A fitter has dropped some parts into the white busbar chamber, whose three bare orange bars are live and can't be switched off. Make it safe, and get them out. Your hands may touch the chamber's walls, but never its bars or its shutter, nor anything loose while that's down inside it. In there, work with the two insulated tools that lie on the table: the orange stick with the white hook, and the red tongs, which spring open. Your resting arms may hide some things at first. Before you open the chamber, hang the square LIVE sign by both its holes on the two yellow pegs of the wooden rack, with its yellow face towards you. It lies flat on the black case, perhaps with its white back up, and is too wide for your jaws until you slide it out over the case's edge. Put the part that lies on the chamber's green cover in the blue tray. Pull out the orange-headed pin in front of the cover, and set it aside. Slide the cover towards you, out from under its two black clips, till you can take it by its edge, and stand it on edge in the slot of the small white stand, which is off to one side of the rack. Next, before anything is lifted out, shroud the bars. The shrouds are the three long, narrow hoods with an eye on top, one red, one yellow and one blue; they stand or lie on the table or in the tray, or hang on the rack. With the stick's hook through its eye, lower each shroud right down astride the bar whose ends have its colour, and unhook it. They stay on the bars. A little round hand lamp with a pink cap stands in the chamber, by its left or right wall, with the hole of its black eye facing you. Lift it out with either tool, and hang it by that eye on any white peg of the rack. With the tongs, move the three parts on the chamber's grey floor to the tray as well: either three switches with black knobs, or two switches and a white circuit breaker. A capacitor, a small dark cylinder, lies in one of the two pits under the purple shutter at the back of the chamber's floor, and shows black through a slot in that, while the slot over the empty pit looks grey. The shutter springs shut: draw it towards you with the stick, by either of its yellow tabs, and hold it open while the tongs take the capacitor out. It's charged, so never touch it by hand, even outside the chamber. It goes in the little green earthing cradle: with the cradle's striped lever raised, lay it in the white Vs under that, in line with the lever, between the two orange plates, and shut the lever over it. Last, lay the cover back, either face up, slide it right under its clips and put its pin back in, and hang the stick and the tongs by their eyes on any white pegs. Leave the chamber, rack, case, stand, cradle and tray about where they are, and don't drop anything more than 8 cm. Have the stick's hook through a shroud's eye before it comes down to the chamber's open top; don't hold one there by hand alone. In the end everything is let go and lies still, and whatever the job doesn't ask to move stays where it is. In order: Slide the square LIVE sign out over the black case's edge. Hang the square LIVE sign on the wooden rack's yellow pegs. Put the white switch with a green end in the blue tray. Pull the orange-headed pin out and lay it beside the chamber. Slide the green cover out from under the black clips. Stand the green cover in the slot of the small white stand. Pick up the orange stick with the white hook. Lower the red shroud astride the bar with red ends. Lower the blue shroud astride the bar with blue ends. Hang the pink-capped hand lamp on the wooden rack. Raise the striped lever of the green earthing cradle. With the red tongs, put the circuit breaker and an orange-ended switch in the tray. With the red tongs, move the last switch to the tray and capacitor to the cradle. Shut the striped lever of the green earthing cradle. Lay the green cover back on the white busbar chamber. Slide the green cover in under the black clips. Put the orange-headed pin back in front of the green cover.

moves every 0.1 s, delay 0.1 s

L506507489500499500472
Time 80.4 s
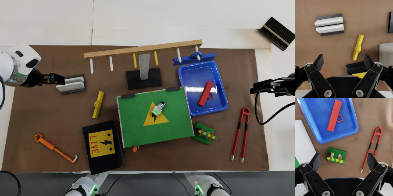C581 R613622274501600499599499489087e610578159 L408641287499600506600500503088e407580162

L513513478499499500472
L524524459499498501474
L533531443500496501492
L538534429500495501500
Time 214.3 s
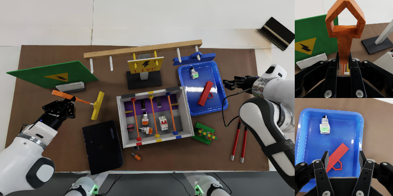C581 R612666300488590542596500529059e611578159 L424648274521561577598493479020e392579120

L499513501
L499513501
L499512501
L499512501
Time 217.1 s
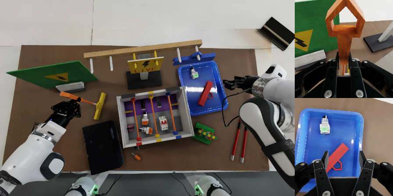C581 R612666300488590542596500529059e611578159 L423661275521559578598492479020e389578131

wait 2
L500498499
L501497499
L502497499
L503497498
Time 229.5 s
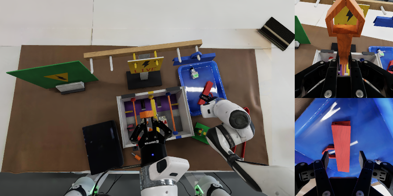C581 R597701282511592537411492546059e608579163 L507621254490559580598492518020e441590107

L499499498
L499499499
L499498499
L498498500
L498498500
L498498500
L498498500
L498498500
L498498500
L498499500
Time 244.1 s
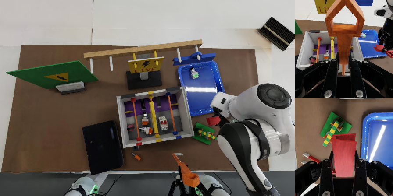C581 R588661246510597478488523597037e605576145 L537618209499558581600495505020e438599091

R495498487488535502490 L520505477501501496490
R495498488488535502490 L514502484501500496490
R495498487487536501490 L511500488501499496490
R495497486487536501490 L509497491501499496490
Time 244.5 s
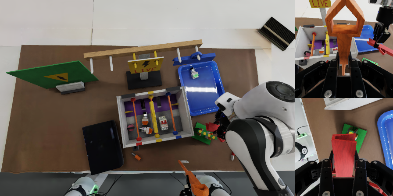C581 R585660236496593463521537591037e606576145 L544624201501558581600496502020e439601089

R495496485487536501490 L508495493501499496490
R495496483487535501490 L506493496501499496490
R496497480487535500490 L504491498501499496490
R497497477487536500490 L503489500501498495490
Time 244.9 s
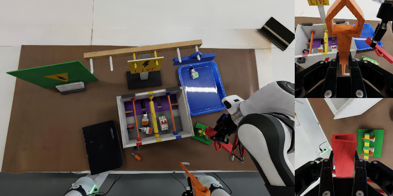C581 R582658230482587455543548576037e606576144 L545625199502558581600496501020e440601088

R497497475488536500490 L502489501501498495490
R497496473488536500490 L502489501501498495490
R497495472488536500490 L502488501501498495490
R497495471488536499490 L502489501501499496490
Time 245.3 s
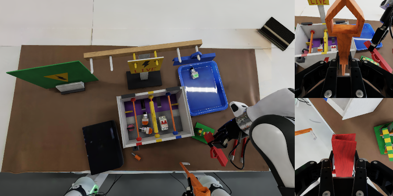C581 R578657221463579452564560548037e607576138 L546625199502558581600494502020e440601089

R497495471488536499490 L501491501
R497497473488535499490 L500495501
R496498475489533500490 L500498501
R492507481491527499490
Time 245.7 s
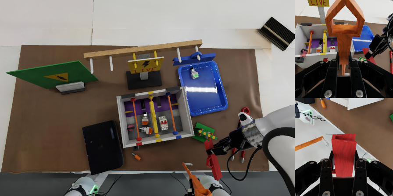C581 R575655213449573455573565523037e606576129 L546622199503558582600492502020e439601089

R488514487493522499490
R487519495495516498490
R488520501497512498490
R491517504498509497490
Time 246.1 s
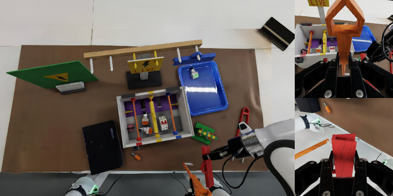C581 R570659207440569459574567505037e604577122 L546622199503558582600492502020e439601089

R494513506499507497490
R497507507499506497490
R499503508499506497490
R501501508500506497490
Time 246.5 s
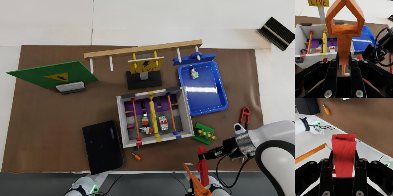C581 R569662207440569460574567504037e604577121 L546622199503558582600492502020e439601089

R501501509500506497490
R501501508500506497490
R501501508499505497490
R501500506499504498490
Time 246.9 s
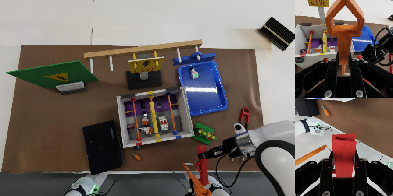C581 R569662208440570461575566503037e604577121 L546622199503558582600492502020e439601089

R501499503500503499490
R501499502
hold
hold
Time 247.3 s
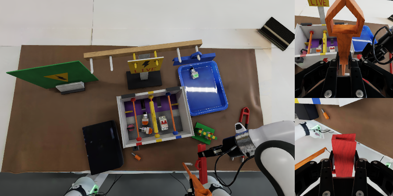C581 R569662209440571462576565500037e604577121 L546622199503558582600492502020e439601089

hold
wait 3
R498503498
R496505498500501501490
R495506497
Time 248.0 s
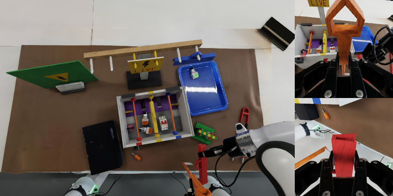C581 R569662209439570463576565500037e604577121 L546622199503557582600492502020e439601089

R494507497500501502490
R495507497501501502490
R495507497501501502490
R497505498
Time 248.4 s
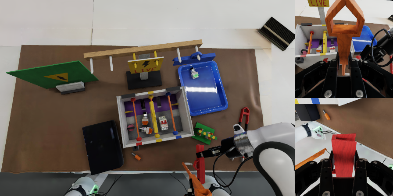C581 R567664208438569464575566498037e604578120 L546622199503557582600492502020e439601089

R498503498
hold
hold
hold
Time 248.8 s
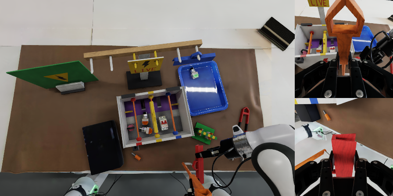C581 R566665207437569464574567497037e604578119 L546622199503557582600492502020e439601089

hold
R499502501
R498503500
R497504500
R496505500
R496505500
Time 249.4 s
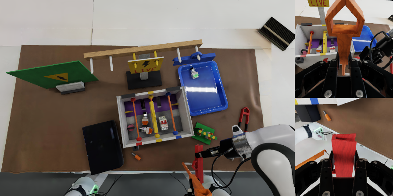C581 R566665207437569465574567498037e604578119 L546622199503557582600492502020e439601089

R496506500
R496506500
R496506501
R496506501
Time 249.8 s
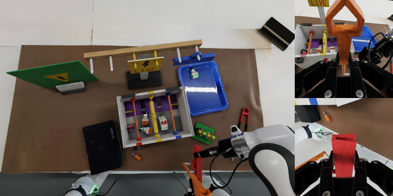C581 R565667207437569465574567498037e604578119 L546622199503558582600492502020e439601089

R496506501
R496506501
R495507501500499502490
R495507501500499506490
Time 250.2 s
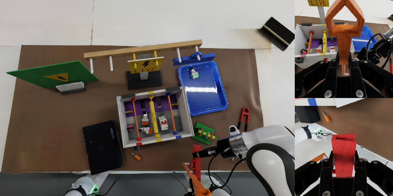C581 R564668207437569465574567498037e604578119 L546622199503558582600492502020e439601089

R494507501500498509490
R495507502500498512490
R496508503500499514490
R496508504499499516490
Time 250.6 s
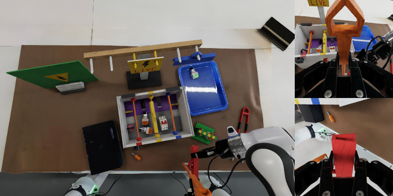C581 R562669206430564467568574500037e605578120 L546622199503558582600492502020e439601089

R495509505498498517490
R495509505497498517490
R494509505497497517490
R494508504497497517490
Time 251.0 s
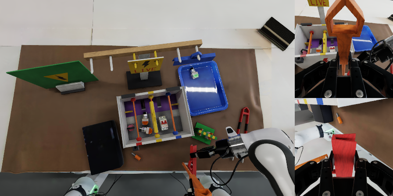C581 R561670206423555468558582500037e606577122 L546622199503558582600492502020e439601089

R494507504497497517490
R494506504496497518490
R494505503496497518490
R494506503497497518490
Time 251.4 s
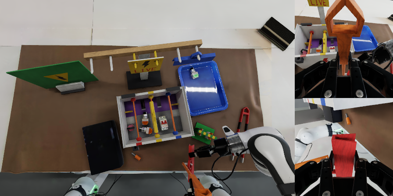C581 R559671206415542468545589501037e608576129 L546622199503558582600492502020e439601089

R494506504497497518490
R494506504497497518490
R494506504497497518490
R494506504497497517490
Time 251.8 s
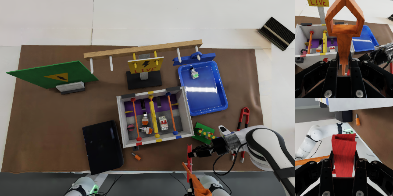C581 R557672206410529467530595501037e610575138 L546622199503558582600492502020e439601089

R495506505497498517490
R496506505497498515490
R497505506497498513490
R498505506497497511490
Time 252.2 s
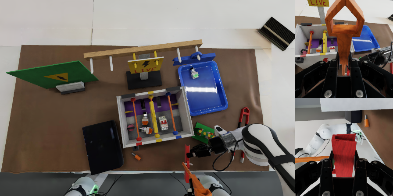C581 R555673206407516467517599501037e611576146 L546622199503558582600492502020e439601089

R499504507497497509490
R500503507497497507490
R501502508498497505490
R501502507498498504490
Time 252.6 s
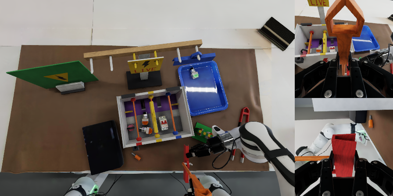C581 R554673206406511466511599501037e612576150 L546622199503558582600492502020e439601089

R501502507498498503490
R501502506497498503490
R501504506497498503490
R501505504497498502490
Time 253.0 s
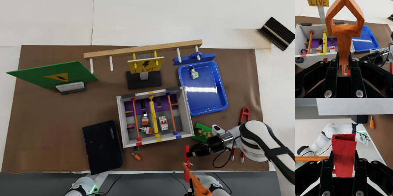C581 R554672207407509466509600501037e612577153 L546622199503558582600492502020e439601089

R501507502498499501490
R501505500
R501503498
R501499497
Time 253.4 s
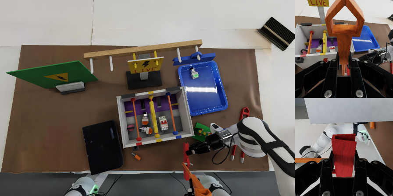C581 R554674208407506465507600499037e612578157 L546622199503558582600492502020e439601089

R500498497
R500497497
R500498497
R501498497
R501498497
R501498497
R501498497
R501498497
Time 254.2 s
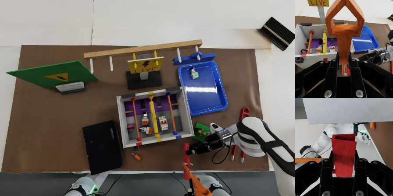C581 R554674208407506465507600499037e613578157 L546622199503558582600492502020e439601089

R501500497
R500501497
R500502497
R500502498
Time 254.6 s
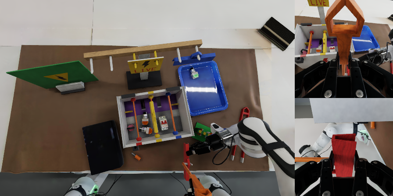C581 R554673208407507464507600500037e612577156 L546622199503558582600492502020e439601089

R500502499
hold
hold
hold
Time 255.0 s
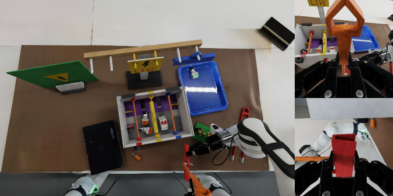C581 R554674207407507464508600500037e612577156 L546622199503558582600492502020e439601089

hold
hold
hold
R500500501500500500528
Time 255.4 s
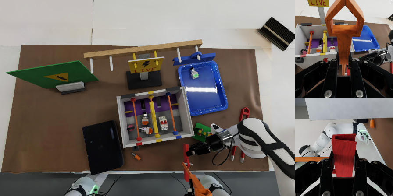C581 R554674207407507465508600499037e612577156 L546622199503558582600492502020e439601089

R500500501500500500528
R500500501500500500528
R500500501500500500522
R500500501500500501510
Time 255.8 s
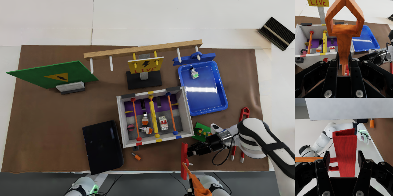C581 R554674207407507465508600499065e612577155 L546622199503558582600492502020e439601089

hold
hold
hold
hold
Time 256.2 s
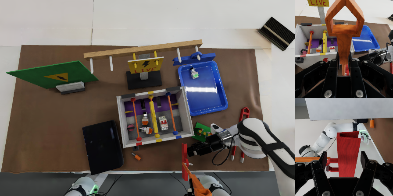C581 R554674207407507465508600499065e612577155 L546622199503558582600492502020e439601089

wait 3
R509499504
R517498507
R525498510
R530498512
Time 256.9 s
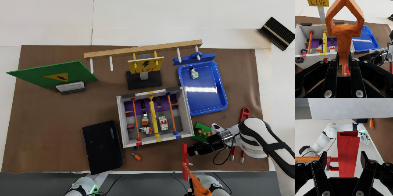C581 R556674208407508465508600500065e613577155 L546622199503558582600492502020e439601089

R529499512
R526500511
R520502509498498501500
R516504507498497501500
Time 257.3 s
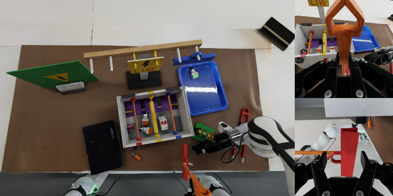C581 R565672211406509467509600501065e614577156 L546622199503558582600492502020e439601089

R510504505498497501500
R507504504498497502500
R505504503498498502500
R504504502498498502500
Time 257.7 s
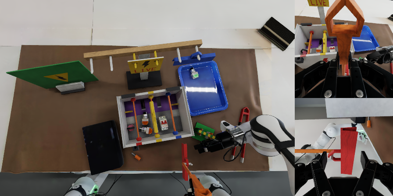C581 R566672212406509466509600501065e615578157 L546622199503558582600492502020e439601089

R504504502498498502500
R504504502
R504504503
R502504502
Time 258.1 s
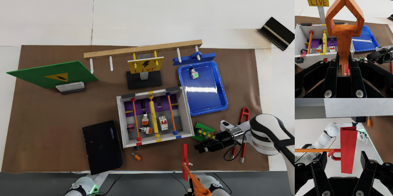C581 R567672212407507465508600499065e615578159 L546622199503558582600492502020e439601089

R501502501
hold
hold
R499499499
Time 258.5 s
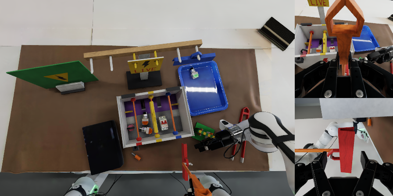C581 R568673213407506464507600498065e616579162 L546622199503558582600492502020e439601089

R499499499
R499499499
R499499498
R499499499
R499499499
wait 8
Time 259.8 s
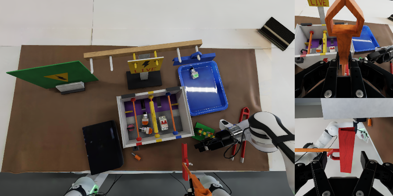C581 R567673213407506464507600499065e616579162 L546622199503558582600492502020e439601089

hold
hold
R499501498
R499501498
R503492508500506499510 L491490495
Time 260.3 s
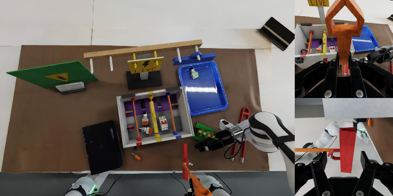C581 R567673212407506464507600500065e616579161 L546622199503558582600492502020e439601089

R506483519500511500510 L482479491
R511466536500520500510 L467465487
R514452550500528501500 L454455483500499501490
R517443557500533502500 L442455487
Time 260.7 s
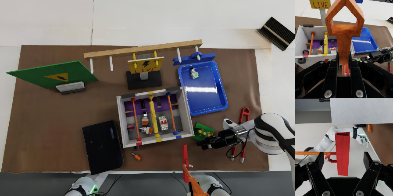C581 R569669218404507473508600500075e616578157 L543616198503557582599490503020e436600088

R518439558501535502500 L436460493499499503490
R516441558501535503500 L431470506500499504490
R514444558501534503500 L429479516500498504490
R510449559501534504500 L429489526501498504490
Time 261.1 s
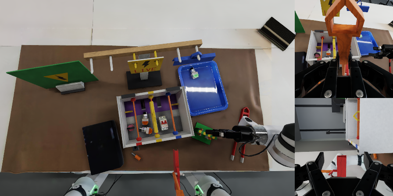C581 R575653236401508506508600500075e613576142 L527601197503558581599489505020e425597086

R507454561500533505500 L430497532501498504490
R502460563500533505500 L433502537501498503490
R498464564500532505500 L435506540501499503490
R493469565500531505500 L436507541501499503490
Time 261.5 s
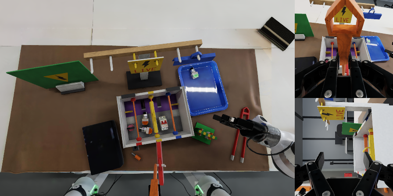C581 R578641256409506541507600500075e609576130 L508597208499558581599490509020e419597084

R490472566500531506500 L437508541501499503490
R488474568501530506500 L442508542500499503490
R488475571502530505500 L446509544500499503490
R485478570502525504500 L461509552500499503490
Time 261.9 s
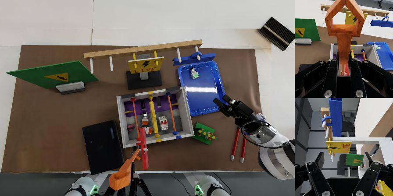C581 R577632277431503573504600499075e605576126 L489597223495558581599490513020e418596085

R483482570501521504500 L475509560500498503490
R482491565501514504500 L492514565499498503490
R482498562500509504500 L504519568498498503490
R484504554500505504500 L510532553497499502490
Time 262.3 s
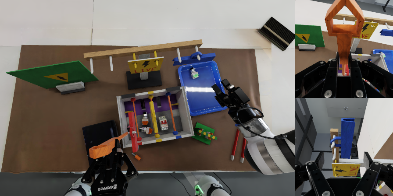C581 R573626288445501583503600501075e604576129 L482598238491556583598490517020e421594089

R485506548500503503500 L512542537497500501490
R486506539500502503500 L510546519
R487504533500501503500 L506546506
R489503526500501503500 L501540500
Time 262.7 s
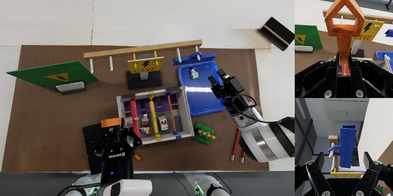C581 R570627297447501585503600500075e604576138 L484608250489557581598492519020e427589098

R491502521500501503500 L498535498
R492503518500501503500 L497528498
R492503517500501503500 L496523498
R492503516500501503500 L496516498
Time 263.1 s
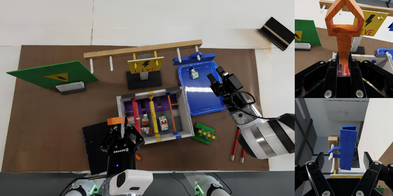C581 R570627299447501585503600500075e605576141 L485617250490558581598492518020e428589098

R493503516500501503500 L496511498
R494505515 L496508497
R497507513 L496507497
R500506509 L496507497
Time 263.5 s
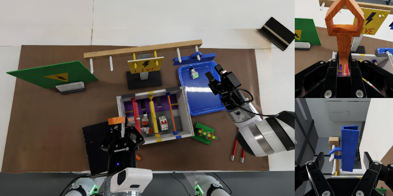C581 R568627301448500585501600500075e605576143 L485618250490558581598492518020e428590098

R502503504 L497507497
R502499500 L498505497
R501497497 L499502497
R500496495 L499499497
